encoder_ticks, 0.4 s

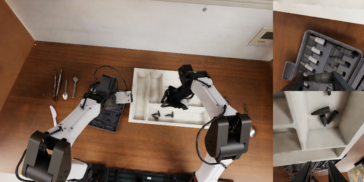R joints 12 116 91 -69 -33 99, 345 -83 112, -17 52 -84, -99 -7 16, 21. L joints -14 90 57 -28 3 66, 360 154 99, 43 -17 -89, -89 -21 -40, 34. Camera 58 35 845, 43 3 -90, 10 -99 2
2188,3366,3088,1264,1676,3176,21,1887,3068,2691,1727,2081,2800,34

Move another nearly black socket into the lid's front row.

2246,3268,2967,1359,1925,3158,20,1959,3207,2868,1502,2077,3026,29
